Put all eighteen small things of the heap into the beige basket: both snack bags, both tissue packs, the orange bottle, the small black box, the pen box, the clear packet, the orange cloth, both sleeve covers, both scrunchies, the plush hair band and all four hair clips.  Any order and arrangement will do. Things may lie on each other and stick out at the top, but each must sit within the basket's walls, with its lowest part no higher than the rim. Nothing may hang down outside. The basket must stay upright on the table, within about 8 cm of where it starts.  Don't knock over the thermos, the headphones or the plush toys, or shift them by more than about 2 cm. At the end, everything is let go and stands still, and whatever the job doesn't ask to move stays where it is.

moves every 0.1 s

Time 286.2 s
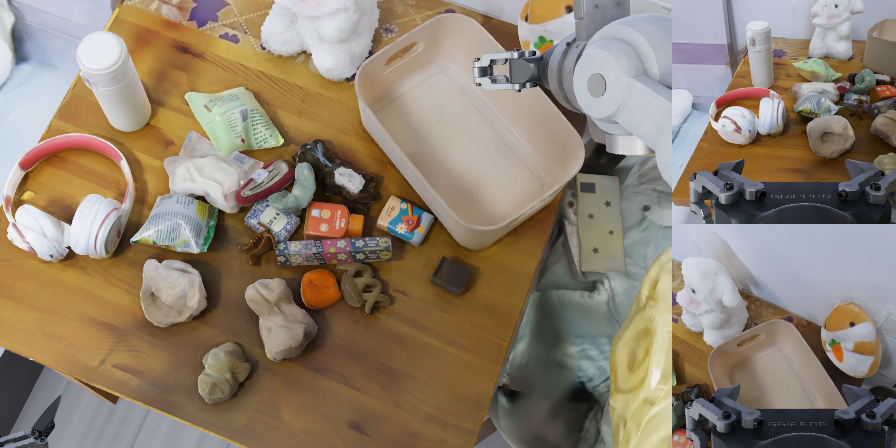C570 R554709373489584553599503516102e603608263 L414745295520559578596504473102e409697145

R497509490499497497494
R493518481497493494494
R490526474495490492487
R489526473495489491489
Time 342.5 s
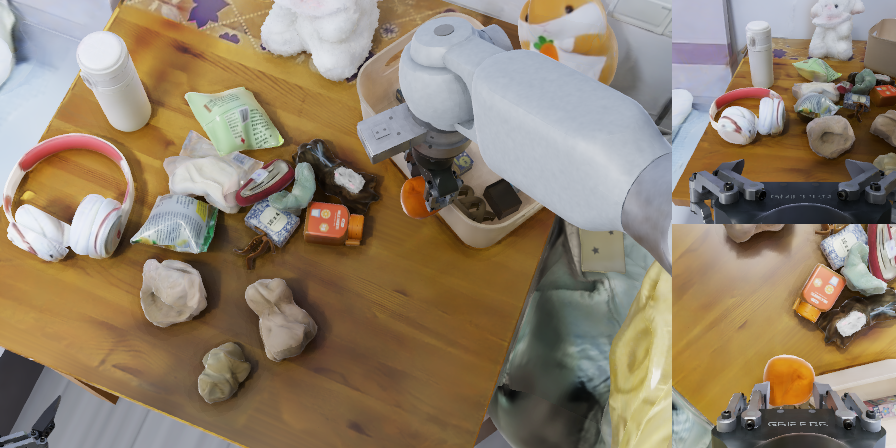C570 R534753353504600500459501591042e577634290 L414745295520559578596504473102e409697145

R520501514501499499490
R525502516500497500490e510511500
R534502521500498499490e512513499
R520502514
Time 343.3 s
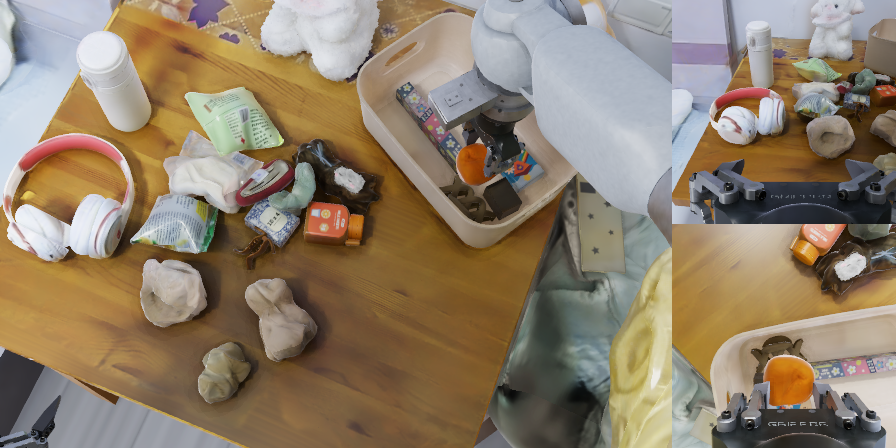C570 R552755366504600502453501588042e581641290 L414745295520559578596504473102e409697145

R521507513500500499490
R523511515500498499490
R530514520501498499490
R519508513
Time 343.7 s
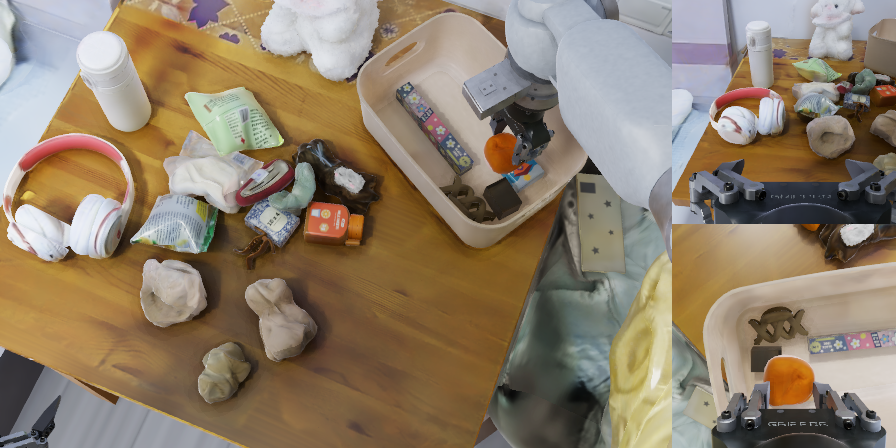C570 R561758371505600502450501587042e581646291 L414745295520559578596504473102e409697145

R515514511501499500490
R515522512
R519527512500498499490
R513517509
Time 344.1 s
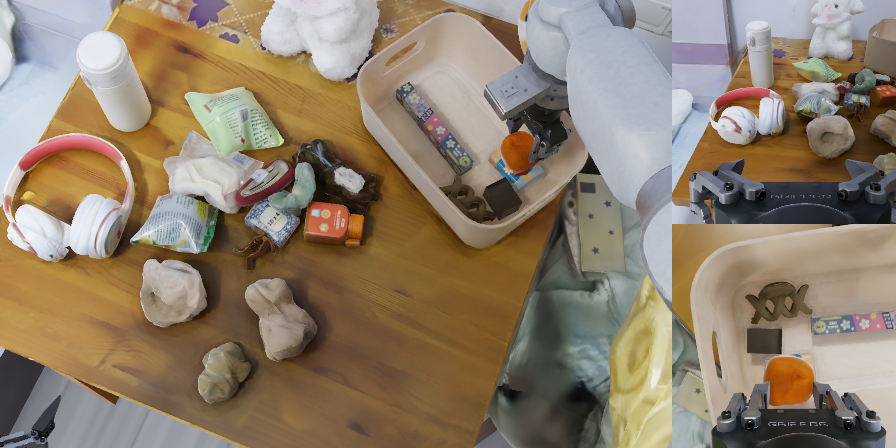C570 R569766376505600503448501586042e578655292 L414745295520559578596504473102e409697145

R504515506
R501516504
R499519501
R500515501
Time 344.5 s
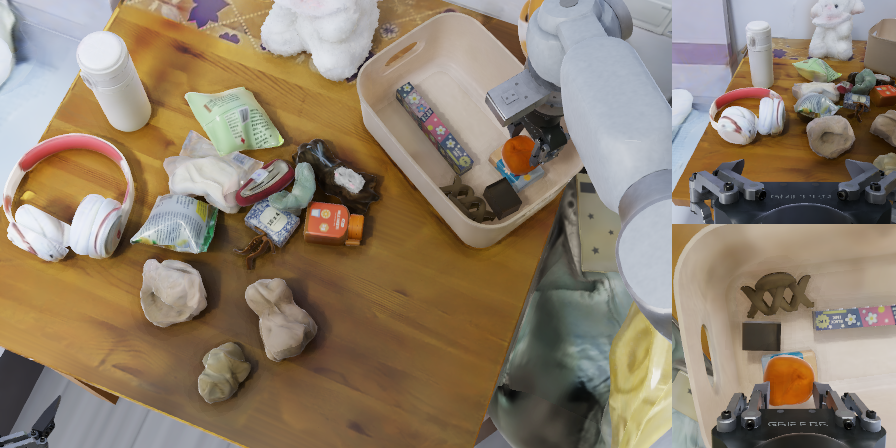C570 R570772377505600503448500586042e575660293 L414745295520559578596504473102e409697145

R500511501
R499509501
R498508501
R498508501
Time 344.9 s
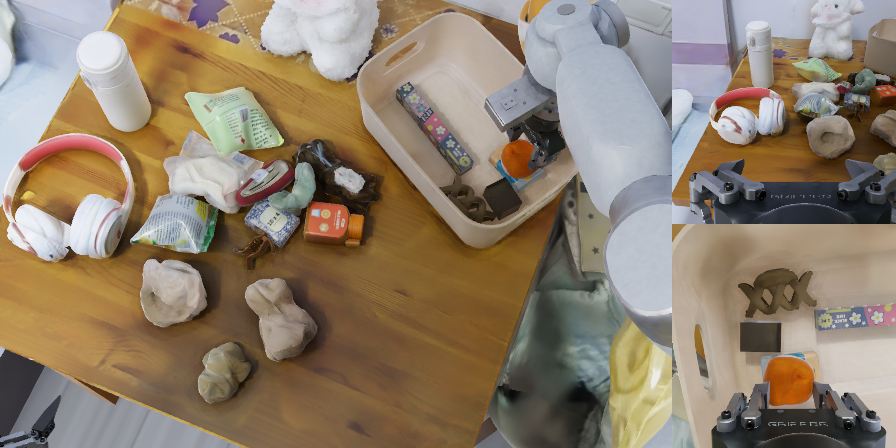C570 R570775377506600503448500586042e574663293 L414745295520559578596504473102e409697145

R499508501
R499508501
R498505500
R498502500
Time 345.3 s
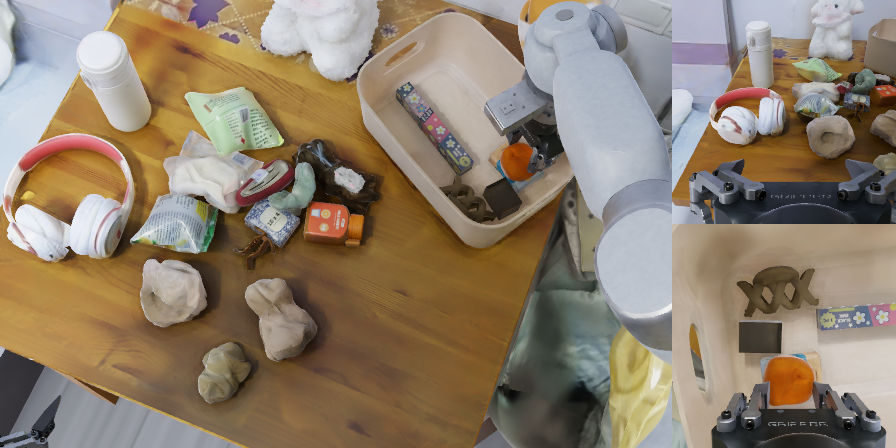C570 R570778377506600503448500586042e573666293 L414745295520559578596504473102e409697145

R498501501
hold
R498500500
R497500499
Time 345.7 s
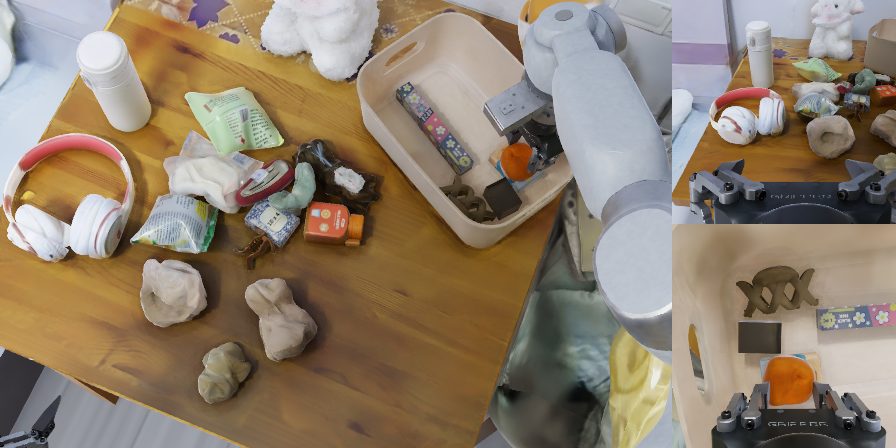C570 R570778377506600503448500586042e573666293 L414745295520559578596504473102e409697145

hold
hold
hold
R500500501500499500517
R500500501500499500517
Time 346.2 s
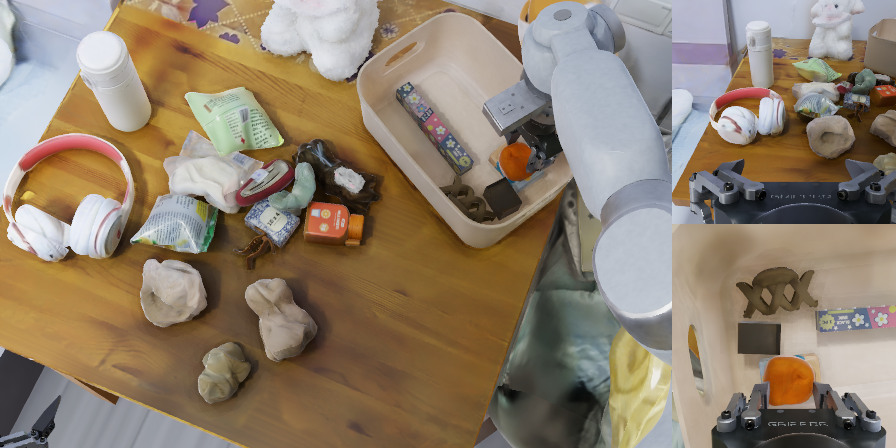C570 R570778377506600503448500585042e573666293 L414745295520559578596504473102e409697145

R500500500500500500515
R500501499500500500505
hold
hold
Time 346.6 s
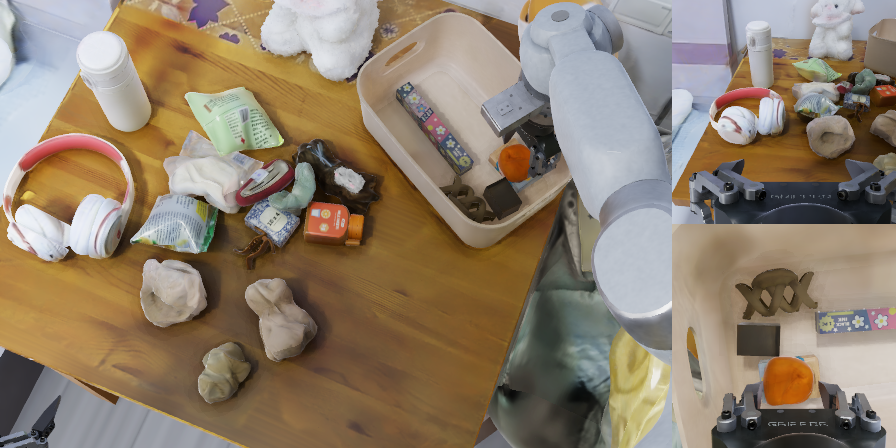C570 R570778377506600503447500585057e573665293 L414745295520559578596504473102e409697145

hold
R500484499500501501500
R499469498
R485456494501506505500
R470454487500510508500
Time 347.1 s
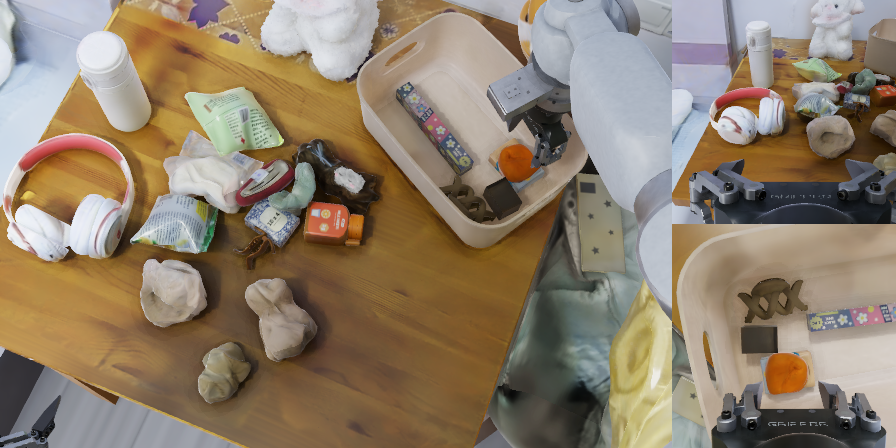C570 R567766375502600504454498589057e579655292 L414745295520559578596504473102e409697145

R463466482499509508500
R463478483499507508500
R464486482499507508500
R477490489500505505500
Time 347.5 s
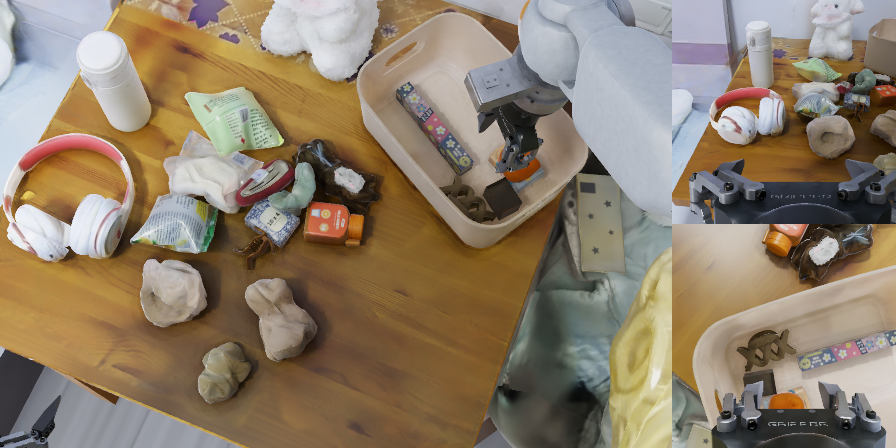C570 R555758370493600503465495593057e585646289 L414745295520559578596504473102e409697145

R475492489499505505507
R469493486499508506507
R464492484499508508505
R474494487499505506500
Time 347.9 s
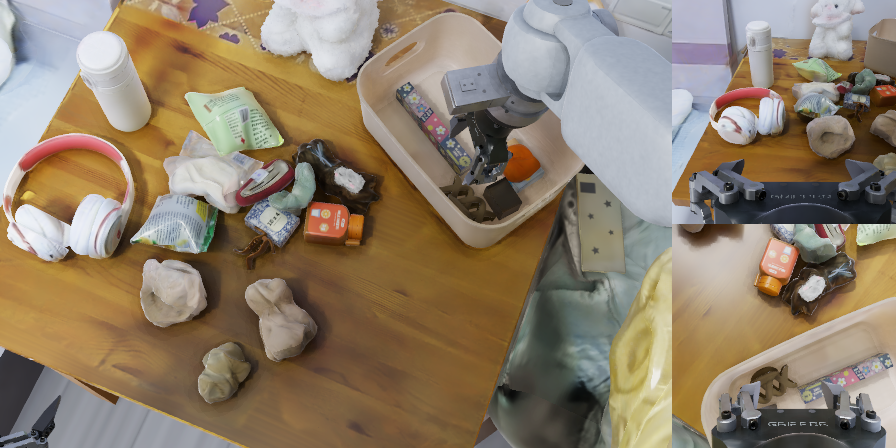C570 R543755364484599503475493597063e589643287 L414745295520559578596504473102e409697145

R475497488498506505500
R469498487498508506500
R463498484498508508500
R474499487498505506500e502497499
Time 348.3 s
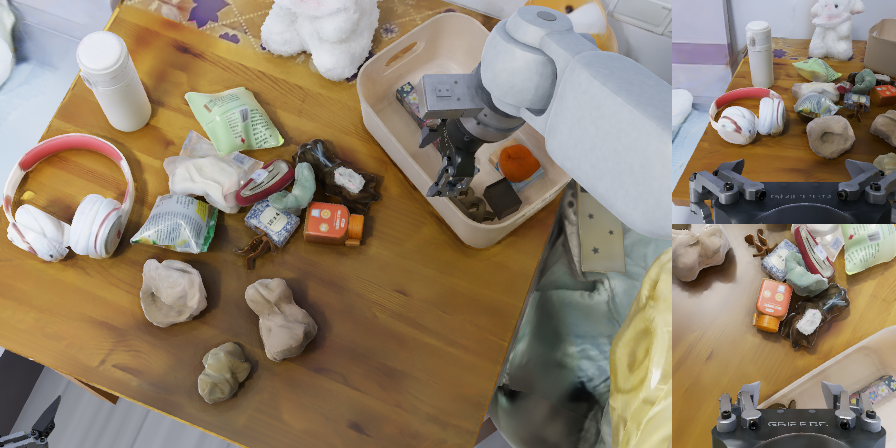C570 R532754360476597503487494599063e590644287 L414745295520559578596504473102e409697145

R475503488498505505500e499500500
R471506490498507505500
R462508485497507507500
R473507488498504505500
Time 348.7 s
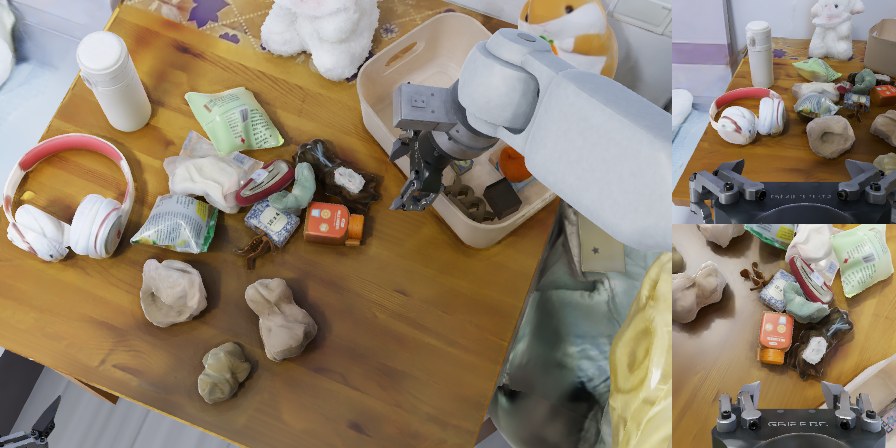C570 R521756356469595503497496600063e590646287 L414745295520559578596504473102e409697145

R475513491498504505500
R473519494498506506500
R471524491497506506500
R478517493497504504500e489508506
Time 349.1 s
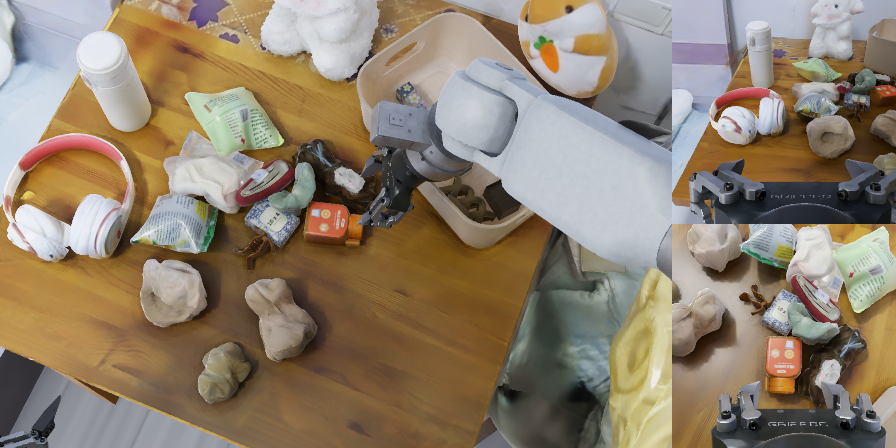C570 R513762354463593504504498600063e590651288 L414745295520559578596504473102e409697145

R484516498498502502500e486504506
R491517502
R492518500500501500500
R492515499499501501500
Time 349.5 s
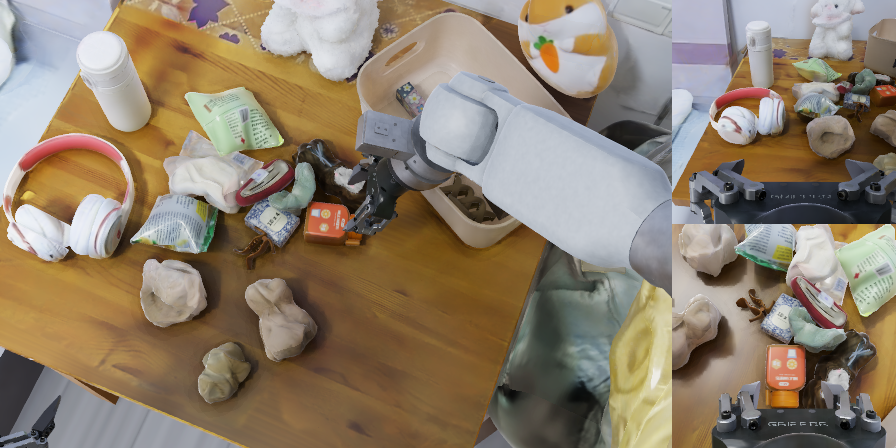C570 R508769354461592503507499600063e585654290 L414745295520559578596504473102e409697145

R492511499
R493509500
R493507500500501501500e492499503
R494507500e492498503
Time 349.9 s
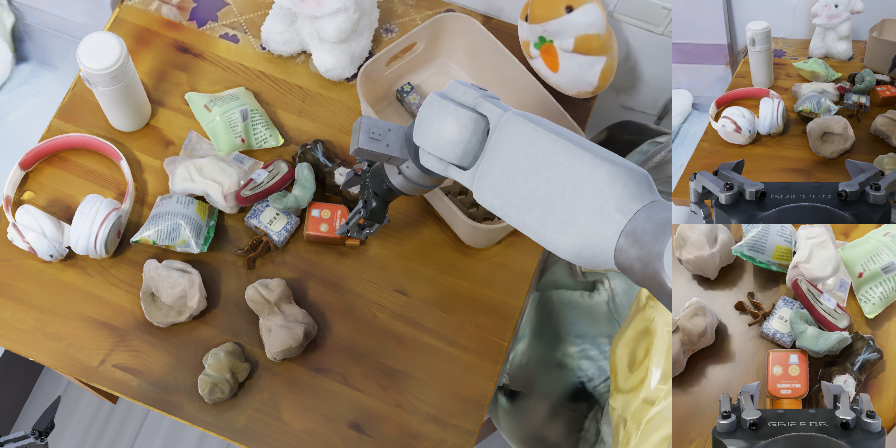C570 R506772354460592503508500600063e583656291 L414745295520559578596504473102e409697145

R497507500
R496507500
R495505499
R497503498
